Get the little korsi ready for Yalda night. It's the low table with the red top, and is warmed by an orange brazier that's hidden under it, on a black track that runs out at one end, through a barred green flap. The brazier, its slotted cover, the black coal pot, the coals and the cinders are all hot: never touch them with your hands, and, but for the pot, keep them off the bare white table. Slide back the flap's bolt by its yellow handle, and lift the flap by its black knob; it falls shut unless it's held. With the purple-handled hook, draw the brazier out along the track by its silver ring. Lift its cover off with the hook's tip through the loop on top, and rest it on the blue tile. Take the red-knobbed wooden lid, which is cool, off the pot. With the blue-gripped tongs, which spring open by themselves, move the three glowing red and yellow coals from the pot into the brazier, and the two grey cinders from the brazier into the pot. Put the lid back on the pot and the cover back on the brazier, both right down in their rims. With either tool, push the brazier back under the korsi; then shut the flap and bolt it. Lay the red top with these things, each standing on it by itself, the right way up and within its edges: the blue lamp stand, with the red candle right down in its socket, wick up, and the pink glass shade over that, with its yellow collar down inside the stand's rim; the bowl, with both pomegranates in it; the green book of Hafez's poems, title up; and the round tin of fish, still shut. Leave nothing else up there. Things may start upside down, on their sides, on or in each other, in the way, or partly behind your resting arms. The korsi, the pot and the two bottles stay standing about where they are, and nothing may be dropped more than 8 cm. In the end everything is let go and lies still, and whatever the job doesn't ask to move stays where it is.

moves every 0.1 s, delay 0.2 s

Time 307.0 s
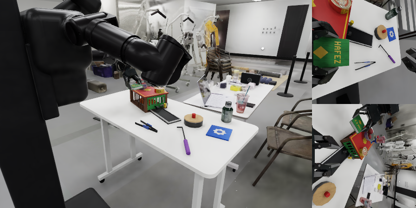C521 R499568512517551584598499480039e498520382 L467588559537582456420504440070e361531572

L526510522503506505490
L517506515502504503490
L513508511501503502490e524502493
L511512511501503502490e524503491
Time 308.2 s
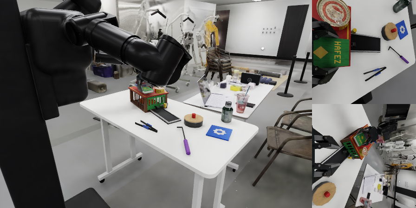C521 R499568512517551584598499480039e498520382 L482598571525586457413501451070e389531565

L500507500
L500505500
L500504500501501501514
L500503499501501501513
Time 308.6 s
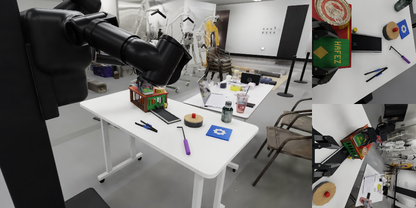C521 R499568512517551584598499480039e498520382 L482600572524587456413500451070e391531565

L500501499500500500511
hold
hold
hold
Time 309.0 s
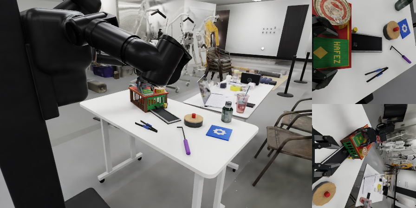C521 R499568512517551584598499480039e498520382 L482601571524587457413500452081e391531564

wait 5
L499496502
L498492504
L495484508
L494477510
L489471514499496498500
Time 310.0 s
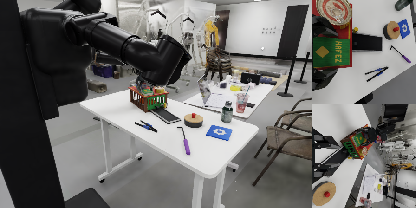C521 R499568512517551584598499480039e498520382 L480597573524587456413500451081e387530567

L486468514499493496500
L480469515498489495500
L478471511497487493500
L475475511496485493500
